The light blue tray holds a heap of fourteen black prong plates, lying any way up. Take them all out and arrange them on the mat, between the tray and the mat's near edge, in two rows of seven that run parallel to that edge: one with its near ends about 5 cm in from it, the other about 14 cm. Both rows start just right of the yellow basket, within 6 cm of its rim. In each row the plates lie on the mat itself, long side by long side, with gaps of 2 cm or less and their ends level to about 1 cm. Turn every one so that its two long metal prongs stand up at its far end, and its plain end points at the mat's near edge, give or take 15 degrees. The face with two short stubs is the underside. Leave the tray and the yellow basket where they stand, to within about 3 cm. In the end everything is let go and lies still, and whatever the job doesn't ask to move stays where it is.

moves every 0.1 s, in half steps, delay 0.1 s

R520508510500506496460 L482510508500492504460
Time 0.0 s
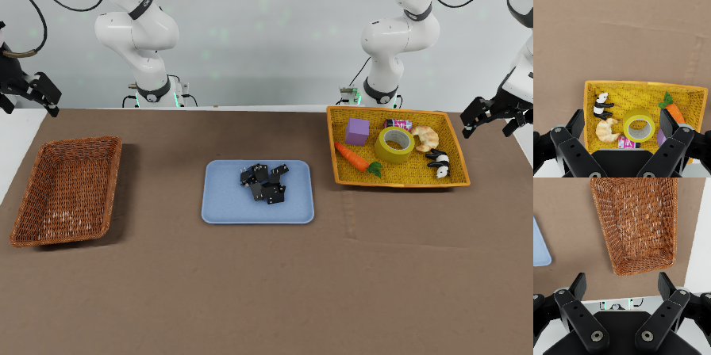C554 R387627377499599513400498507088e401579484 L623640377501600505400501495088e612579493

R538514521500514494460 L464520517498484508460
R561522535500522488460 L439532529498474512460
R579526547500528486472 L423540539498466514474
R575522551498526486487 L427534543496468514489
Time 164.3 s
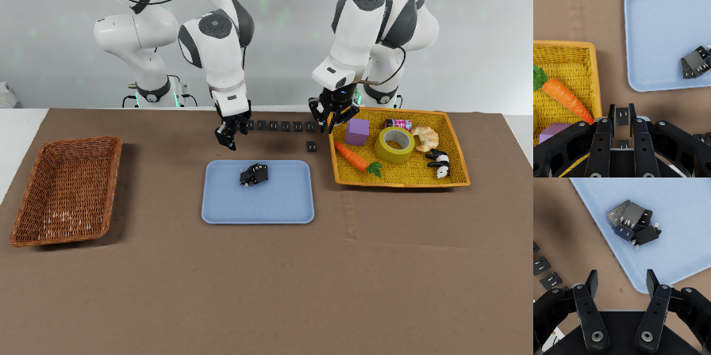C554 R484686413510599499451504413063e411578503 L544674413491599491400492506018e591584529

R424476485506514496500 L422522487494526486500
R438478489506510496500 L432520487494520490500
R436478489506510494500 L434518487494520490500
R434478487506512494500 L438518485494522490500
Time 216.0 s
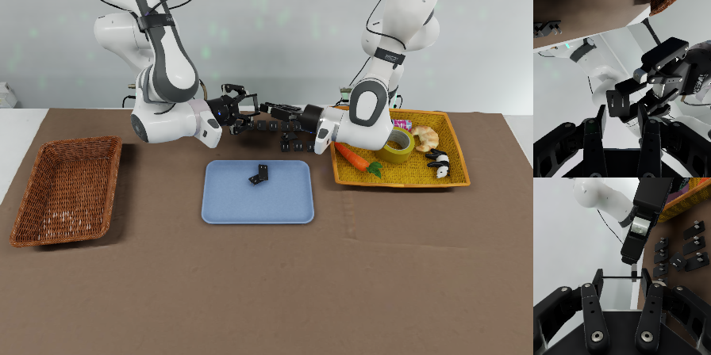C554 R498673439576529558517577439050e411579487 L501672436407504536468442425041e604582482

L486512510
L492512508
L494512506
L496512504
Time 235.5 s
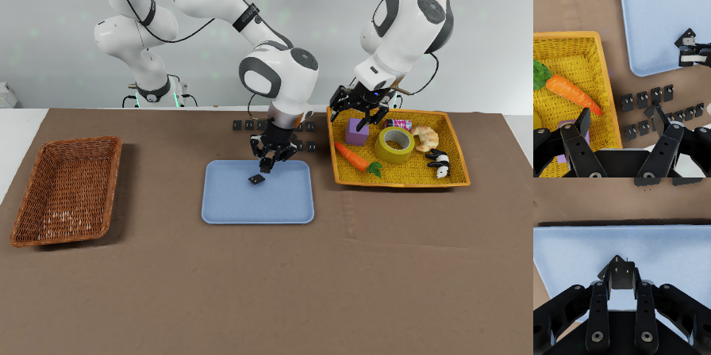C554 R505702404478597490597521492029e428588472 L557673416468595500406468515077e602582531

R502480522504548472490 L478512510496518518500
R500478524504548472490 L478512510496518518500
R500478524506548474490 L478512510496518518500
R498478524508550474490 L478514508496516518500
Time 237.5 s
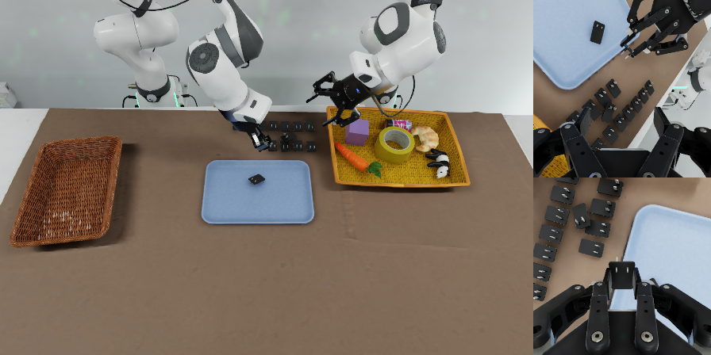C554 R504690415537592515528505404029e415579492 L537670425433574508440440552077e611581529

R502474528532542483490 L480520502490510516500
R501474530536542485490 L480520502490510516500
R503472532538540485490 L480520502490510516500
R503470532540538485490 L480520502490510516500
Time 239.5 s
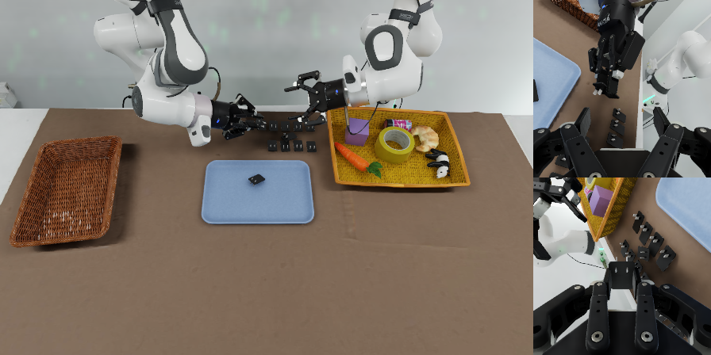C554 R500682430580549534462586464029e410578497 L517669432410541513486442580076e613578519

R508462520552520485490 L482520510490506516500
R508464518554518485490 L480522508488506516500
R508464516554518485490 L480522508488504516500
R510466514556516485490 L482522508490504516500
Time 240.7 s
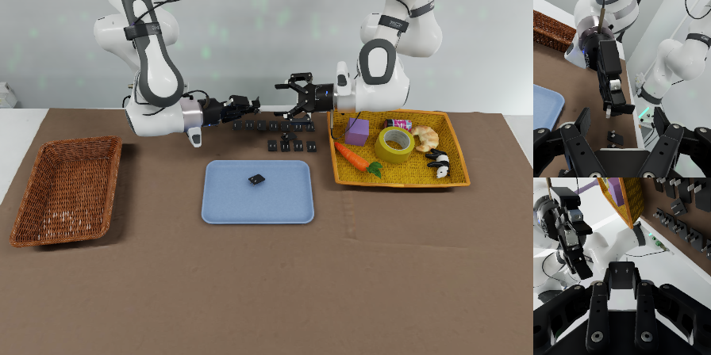C554 R499675439591517538469588536029e409578492 L508667436404522516504454589076e611578511

R510478490518502490490 L498526502
R512480488510502490490 L502524500
R512480486508502490490 L504522500
R512480486506502490490 L504522500
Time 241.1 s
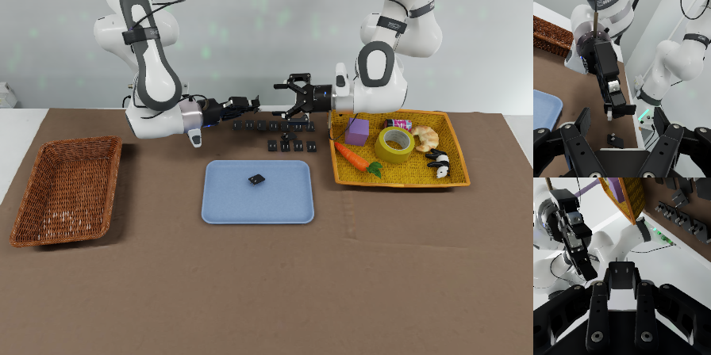C554 R499675440591514538470586542029e409578491 L507668436403521516505455589076e611578509

R512480486506502490490 L504522500
R510486488504500492490 L502520500
R506490488 L502516500
R506494488 L500510500
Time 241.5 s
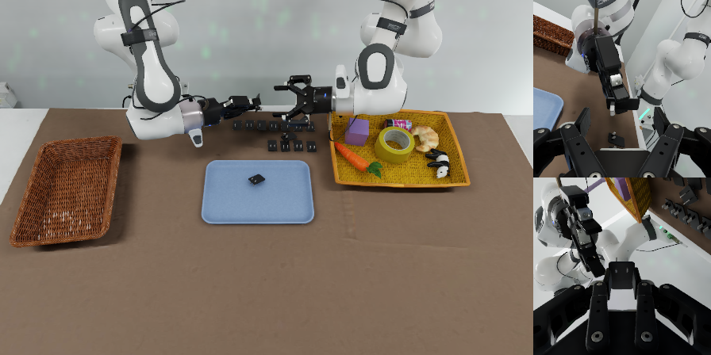C554 R499673440592510538473585544029e409578490 L508669436403520516505455589076e610578508

R504498492 L500504498
R502500496
hold
hold
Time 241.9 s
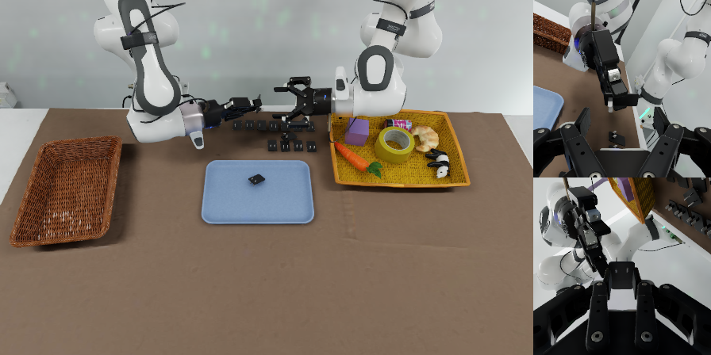C554 R500673438592508538474585545029e409579488 L508671436403520516505455589076e610578507

hold
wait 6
L498498500498500500500
L498500502496500502500
L484504504
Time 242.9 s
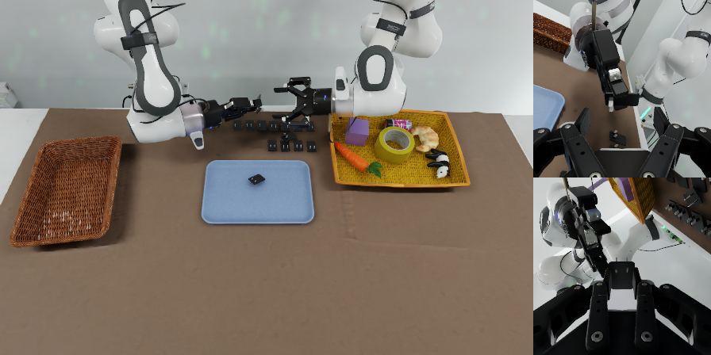C554 R500673438592508538474585545029e409579488 L508671436403521515505455589076e610578507

L470508505494500502500
L462512509
L458516509
L468516503
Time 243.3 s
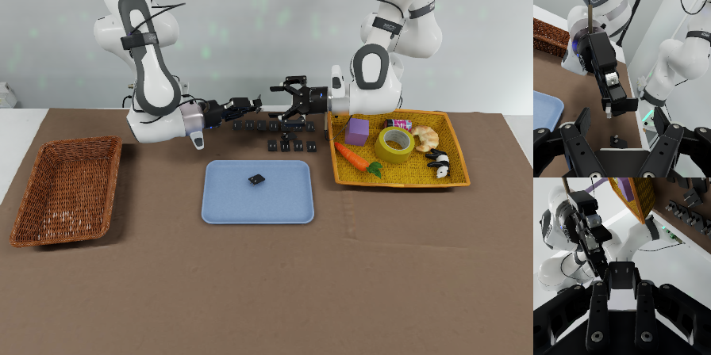C554 R500673438592508538474586545029e409579488 L505670437403520514505458590076e610578507

L470516497
L474518496
L472518496
L472518498
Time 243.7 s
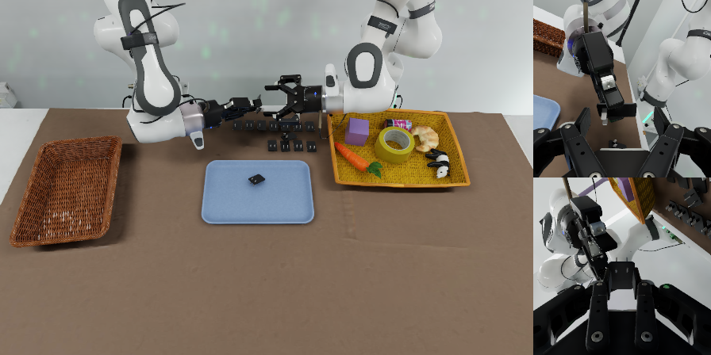C554 R500673438592508538474586545029e409579488 L501671438403520514505458591076e609578507

L472518498
L472518498
L476518496
L482516496
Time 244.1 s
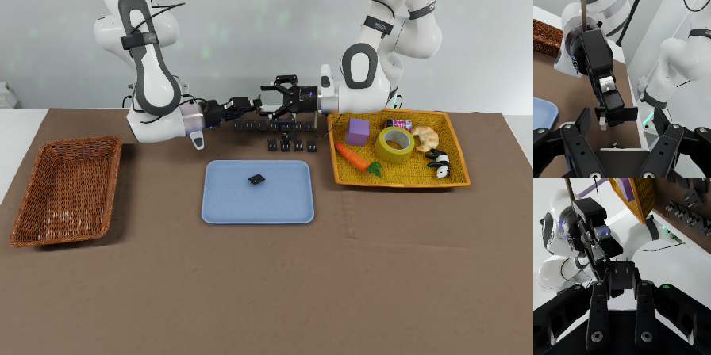C554 R500672438592508538474586544029e409579488 L498671439403520514505458591076e608578505

L486514494
L490514494
L490512494
L490512494
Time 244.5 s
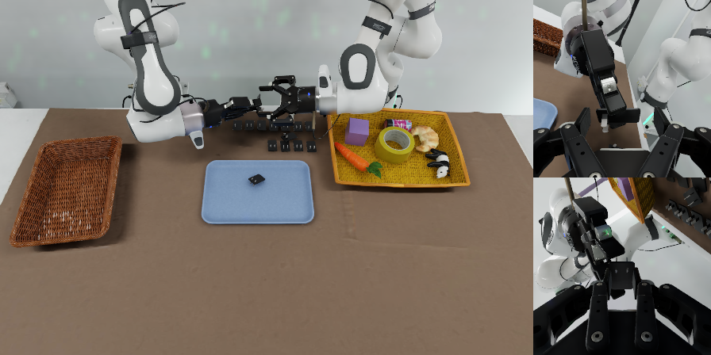C554 R500672438592508538474586544029e409579488 L497672439403520514505458591076e607578504

L492512494
L494510496
L498506496
hold
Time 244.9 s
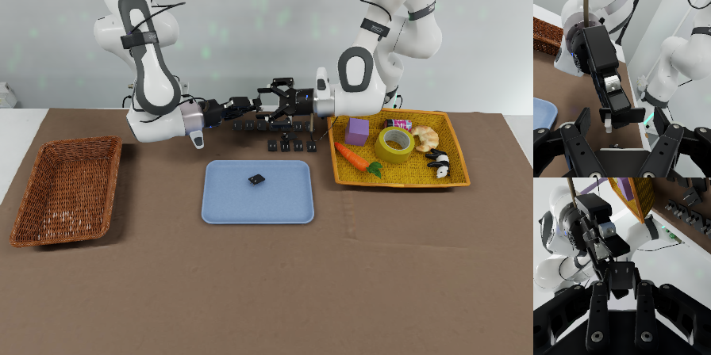C554 R500672438592508538474586544029e409579489 L496674438403520515505458591076e606578502

L502496498
L504494500
L504496500
L504496502
L504496502
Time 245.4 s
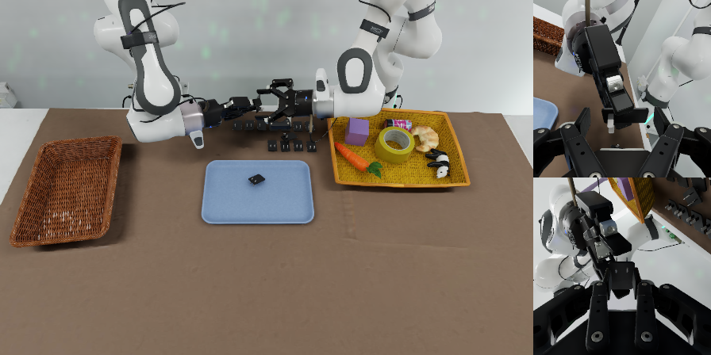C554 R500672438592508538474586544029e409579489 L495674438403520515505458590076e606578501

L504496502
L504496502
L502496504
L502496504
L502496504500500500460
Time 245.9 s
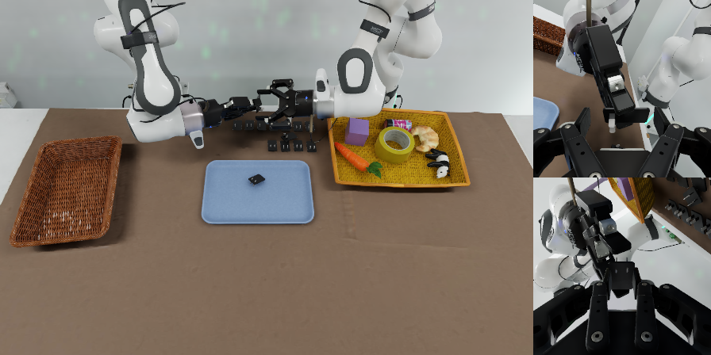C554 R500672438592508538474586544029e409579489 L496674438403520515505458591076e606578501

L502496504500500500460
L504496504500500500460
L504496504500500500460
R504498502 L504498500498500500460
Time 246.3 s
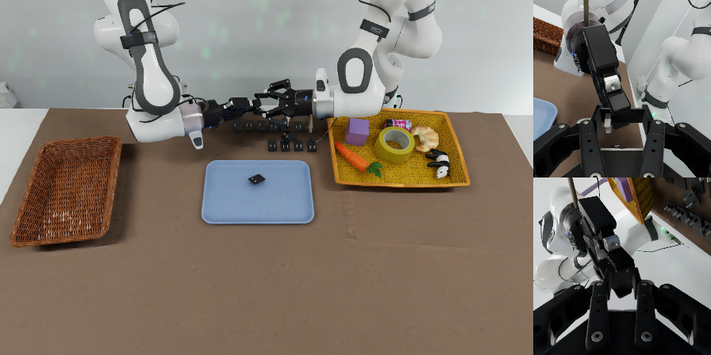C554 R500673438592509538474586544029e409579489 L495674438403520515505458590050e606578501

R504498502 L504498500500500500460
R504498502 L504498500500500500460
R504498502 L504498500
R504498502 L504498500
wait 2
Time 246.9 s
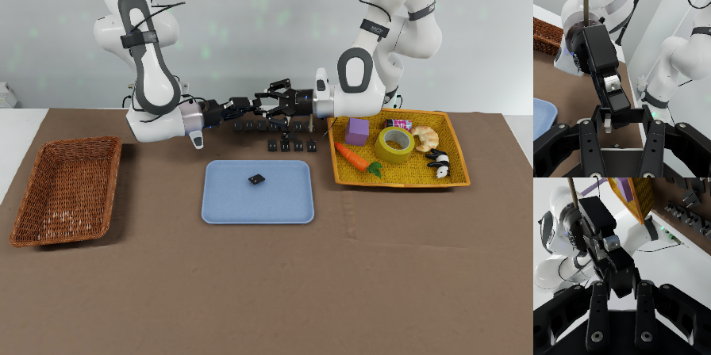C554 R500673438592509538473586544029e409579489 L496674438403520515505458591050e606578502

hold
hold
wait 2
R500500500502500500516
R500500500502500500516
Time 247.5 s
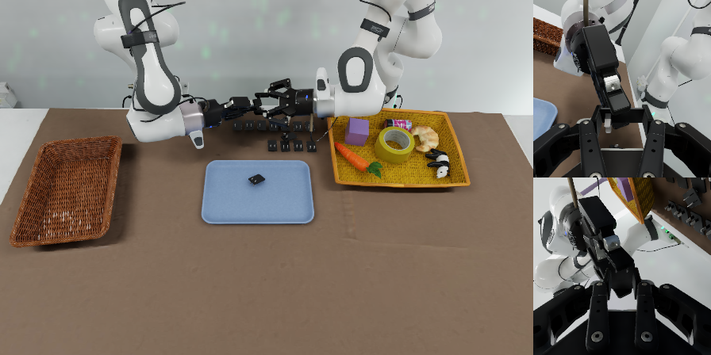C554 R500672438592509538473586544029e409579489 L496673438403520515505458591050e606578502

R500500500502500500516
R500500500502502500511
L496502506
R498502496 L494504510
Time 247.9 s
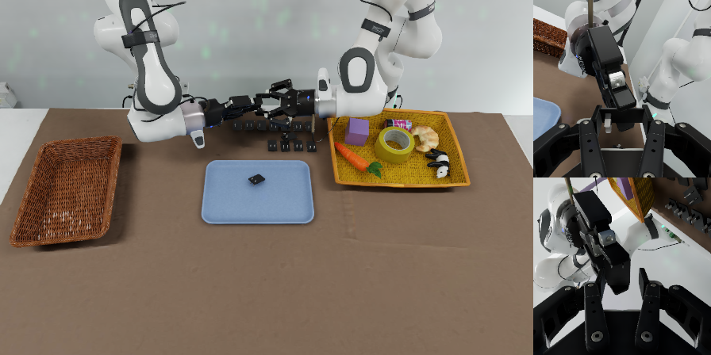C554 R500672439592509539473586544045e409579489 L497673437403520514504458591050e606578502

R498502496 L494504510
R498502496 L496504508
R498500496 L496506508
R498500494 L496506506
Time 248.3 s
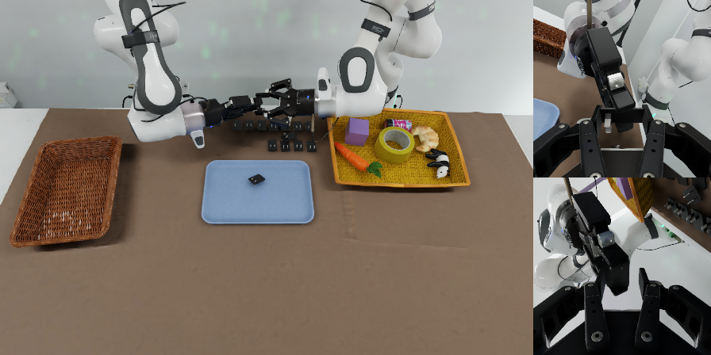C554 R500672439592509539473585545045e409579489 L496673437403519514505458591050e606578502

R498500494 L498504504
R482498488 L514502498498500496490
R464496481 L530500495496500492490
R452496479494500504500 L542502491492498478490
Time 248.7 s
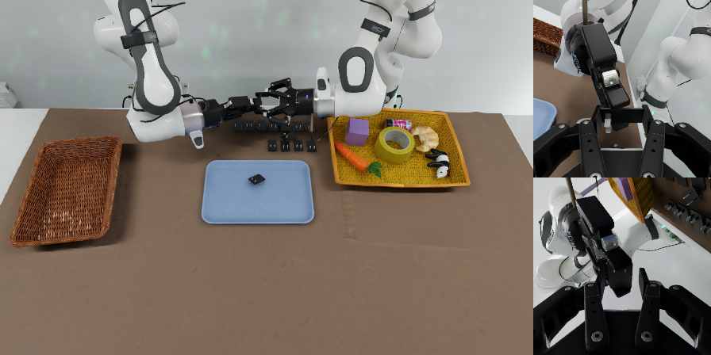C554 R500672438592508538474585545045e409579489 L496673439403520516506458591050e606578503

R446496483490498508500 L548502485487498466490
R444492489482494514500 L544506485483498458490
R448490493476492520500 L536512485481498456490
R448488495470492525500 L522522486481500454490
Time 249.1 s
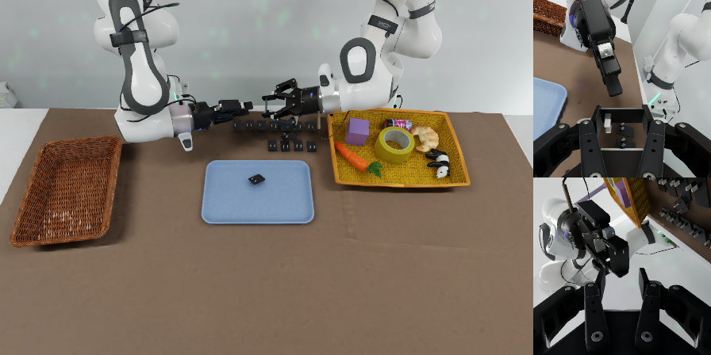C554 R493673434592513536472586543045e407578491 L502676437409538516501462592050e609578508

R450490493465494531500 L510532486481500454490
R448492493463494533500 L500536482481502454490
R446492495463494535500 L494538480483502454490
R444496499463492535500 L488538480483504454490
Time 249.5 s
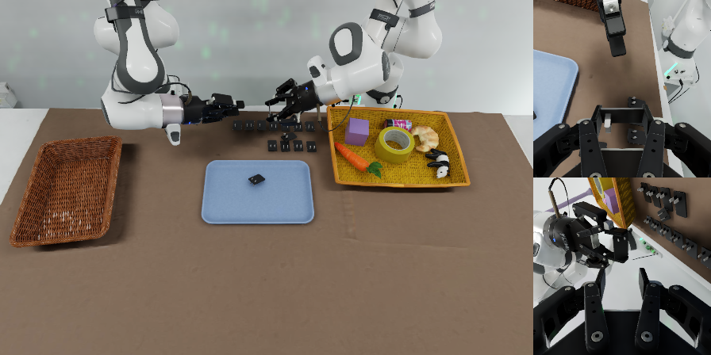C554 R486672433589529535460587528045e406577500 L505682437422561513494471596050e609578513

R444498501463492537500 L486540478485504454490
R444502503463492537500 L482542478487504454490
R444502503463490537500 L478548476487506456490
R444502503465490537500 L476550474489506456490
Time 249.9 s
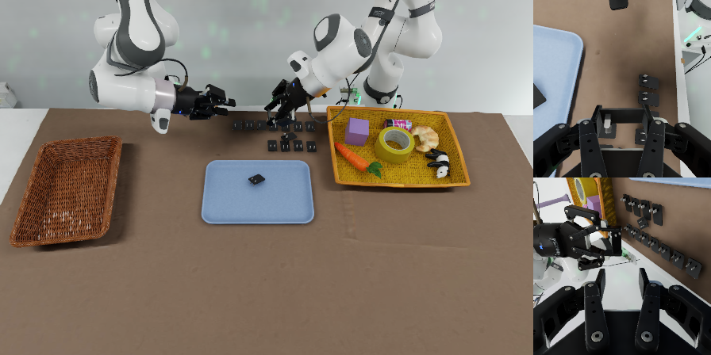C554 R479670432581548532446583512045e404578512 L506687437442581509490483598050e606578514

R442502503465490537500 L474552476491506456490
R442502503465488537500 L472552476493506458490
R442502503465488537500 L470552477493508458490
R442502501467488539500 L468550477495508458490
